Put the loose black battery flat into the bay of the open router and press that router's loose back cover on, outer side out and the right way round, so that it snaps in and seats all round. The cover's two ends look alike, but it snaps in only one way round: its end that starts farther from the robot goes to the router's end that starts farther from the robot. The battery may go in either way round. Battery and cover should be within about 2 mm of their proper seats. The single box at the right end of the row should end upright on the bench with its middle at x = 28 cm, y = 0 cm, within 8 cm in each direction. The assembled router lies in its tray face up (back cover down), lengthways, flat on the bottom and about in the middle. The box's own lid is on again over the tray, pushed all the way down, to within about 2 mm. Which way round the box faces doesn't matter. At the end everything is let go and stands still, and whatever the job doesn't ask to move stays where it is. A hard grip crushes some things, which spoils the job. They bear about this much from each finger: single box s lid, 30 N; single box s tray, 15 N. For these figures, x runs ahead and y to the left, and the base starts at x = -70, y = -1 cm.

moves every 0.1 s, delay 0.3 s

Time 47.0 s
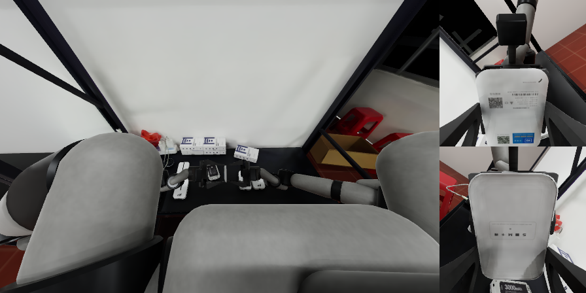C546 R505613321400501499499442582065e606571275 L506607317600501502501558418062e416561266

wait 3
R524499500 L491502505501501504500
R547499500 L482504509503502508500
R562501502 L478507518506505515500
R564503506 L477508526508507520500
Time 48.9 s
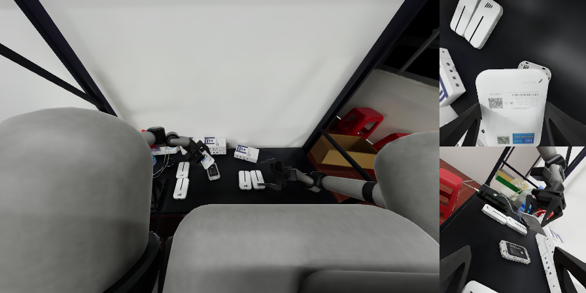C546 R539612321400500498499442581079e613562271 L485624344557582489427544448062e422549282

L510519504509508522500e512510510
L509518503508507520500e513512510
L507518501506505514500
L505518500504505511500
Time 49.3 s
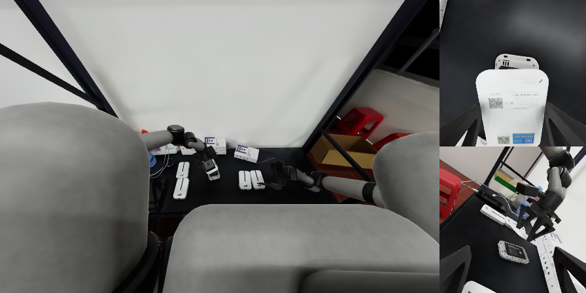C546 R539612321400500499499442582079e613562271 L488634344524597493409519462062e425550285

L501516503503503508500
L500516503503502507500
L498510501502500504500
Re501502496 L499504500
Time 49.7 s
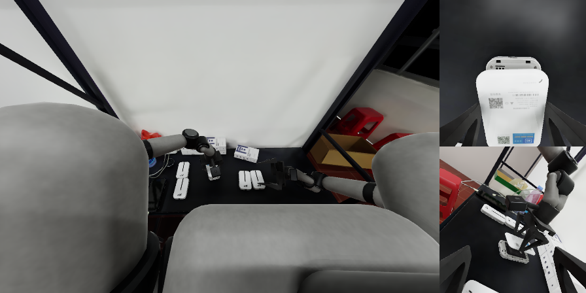C546 R539612321400500499499442582079e613563271 L491642344504600499404504471062e430554289

Re501502496 L499499503
L499499503
R500501498 L499499503
L499499503
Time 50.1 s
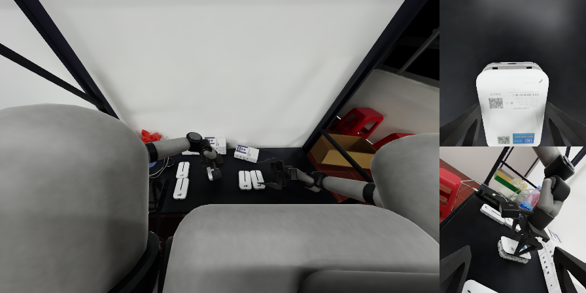C546 R539612322400500499499442581079e613563270 L491645344501600500404501472062e431556289

L499499502
hold
hold
hold
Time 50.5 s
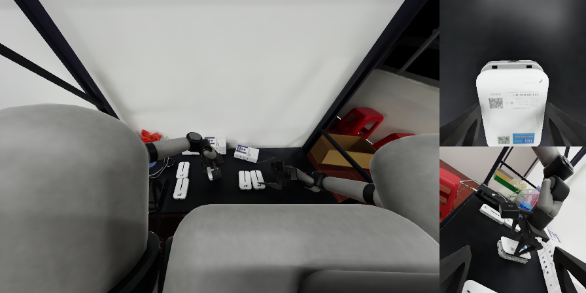C546 R539612322400500499499442581079e613563270 L491645344501600500404501471062e431556289

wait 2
L500501500
L500503499499500501500
L500504499
L500505498
L499506498
L500507498
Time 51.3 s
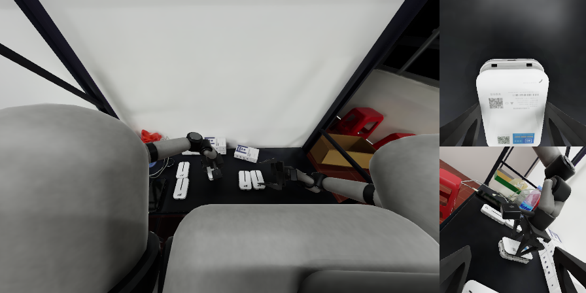C546 R539613321400500499499442582079e613563270 L490645345500600501404500471062e432556289

L500507498
L501506498
L499506497
L498505497
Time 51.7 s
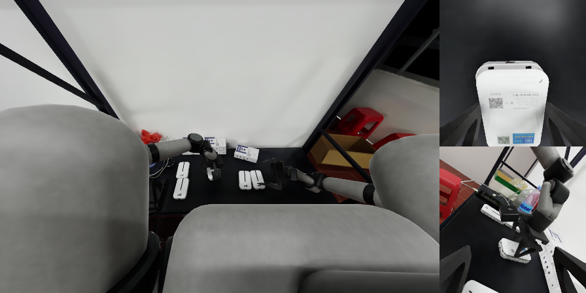C546 R539612321400500499499442582079e613563270 L490647345499600500404499471062e432557290

L498504498
L500502498
L499501499
hold
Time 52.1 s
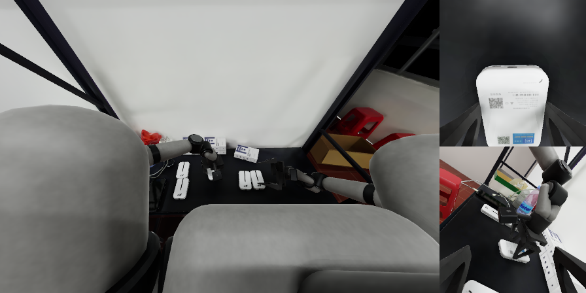C546 R539612321400500499499442582079e613563270 L490648345499600500404499471062e432558290

L499500499
L499498499
L500498499500501501514
L501498499500501500510
L501498499500501500506
L500498500
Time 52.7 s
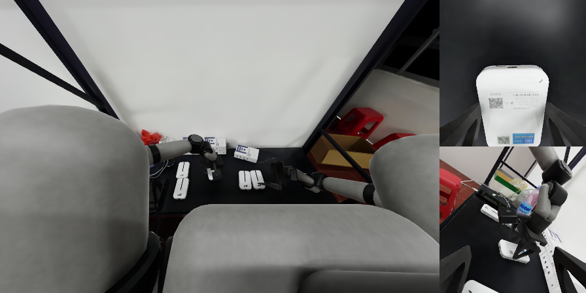C546 R539612321400500499499442582079e613563270 L490648345499600500404499471063e432558290

L500497500
L500497500
L501498500
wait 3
L499501507
L497504514500499499500
L497504513
L500500507
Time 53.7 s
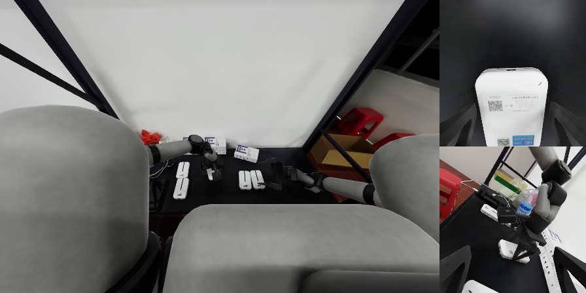C546 R539612321400500499499442582079e613563270 L490649344499600499404499472072e433558290

L503500500500500499495
L501500500500500499495
L501500500500500499490
L501500500500500500490
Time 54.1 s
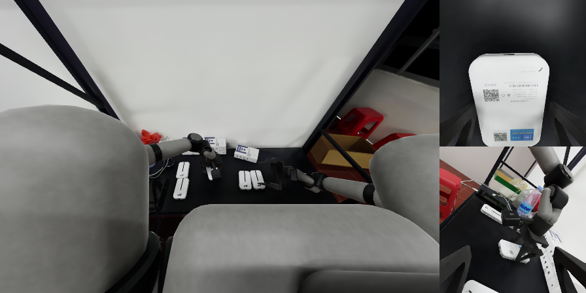C546 R539612321400500499499442582079e613563270 L489650348499600500404499471071e434559291

L500500500500500500490
L500500501500499500490
L500500500500499500495
L500500500500500500495
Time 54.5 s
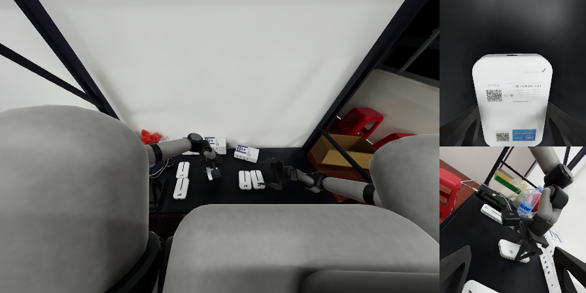C546 R539612321400500499499442582079e613563270 L489650348499600500404500471062e434559291

L501488499500500499495
L500477499499499498505
L502470496498497493500
L501470496497495490500
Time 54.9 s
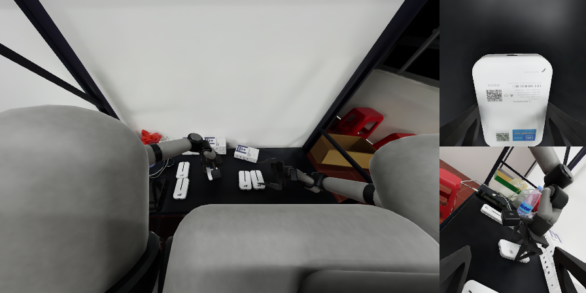C546 R539612321400500499499442582079e613563270 L489649347500600500404500471062e433558291

L503474492495493483500
L505477488493492478500
L506478485492491476500
L506481482491491476500
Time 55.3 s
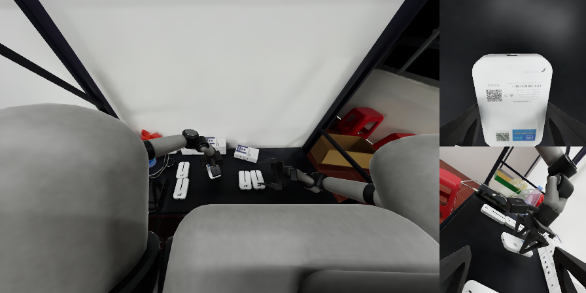C546 R539612321400500499499442582079e613563270 L491641344511599496406509467062e429555288

L508480482491491475500
Re501503495 L507479484491491475500
Re501504495 L507479483491491475500
L508479484491491475500
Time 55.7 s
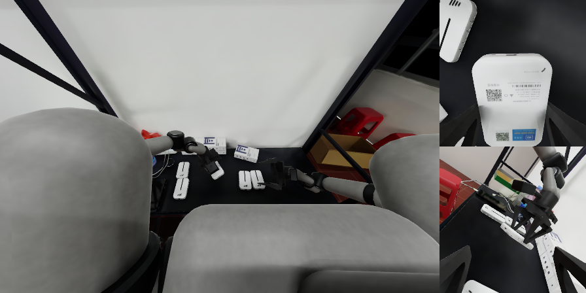C546 R539612321400500499499442582079e613563270 L495632338549587488421538452062e423553282

L507480484491491476500
L507479484491491475500
R479491494 L506479485491490475500
R459483488 L506480486491490475500
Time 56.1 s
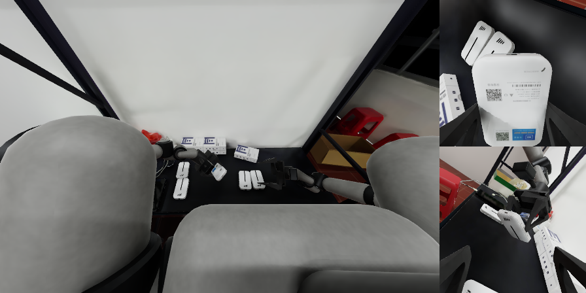C546 R539612321400500499499442581079e614564269 L499626331574566486441553439062e420554277

R451477485 L505480486491491476500
R455482487 L505480486491491476500
R464488491 L504482489493492480500
R469490494 L504485490494493483500
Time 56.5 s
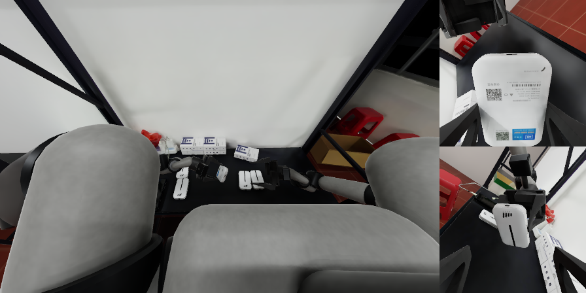C546 R529608318400501498498442581079e615563267 L503618324593535490470561427062e418558272

R475493498 L503486493495494486500
R478495499 L503487494496496488500
R487497500e496510498 L501491498498498493500
R494497500e498507497 L500493501500499497500
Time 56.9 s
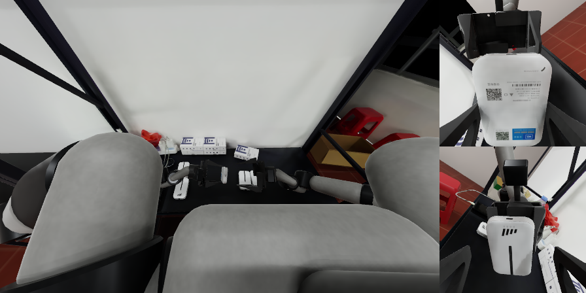C546 R515605315400502499498443582079e615563267 L505613320600509498493559419062e418563268

L500494502
L500495502
R500499502 L500495501
R500499502 L500495501
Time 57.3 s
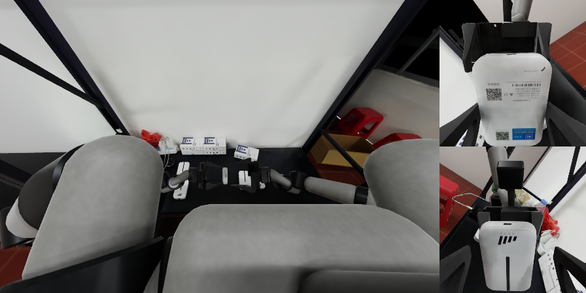C546 R510604314400500499499443582079e614566267 L505612318600502501499557418062e418565266

L500495501
L500496501
L500497501
L500498501
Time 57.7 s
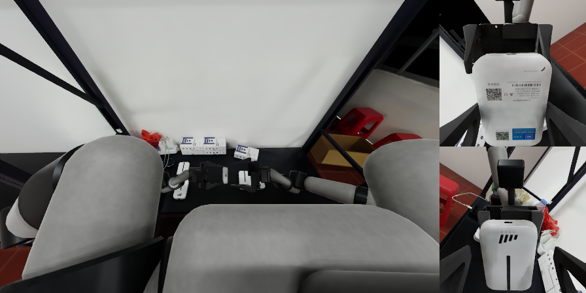C546 R510604314400500499499442582079e614566267 L506611318600501501500557418062e418565266

hold
hold
hold
R496500500
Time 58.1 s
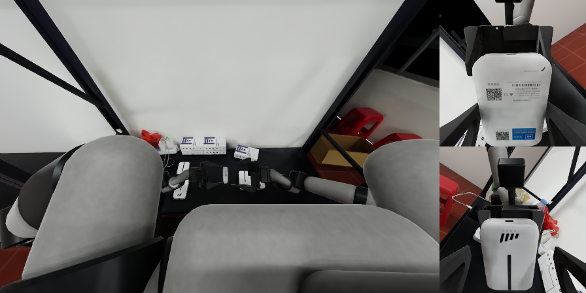C546 R510604315400500499499442582079e613566267 L506611318600501501500557418062e418565266

R493500499
R491501499
R492500498
R492501498
R492501498499500501500
R493500498
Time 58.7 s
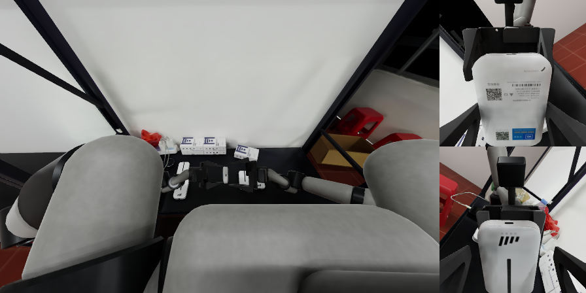C546 R508604315400500499499442582079e613568267 L506611318600501501500557418062e418565266

R496501498
R499501498
R499501497
R499501497
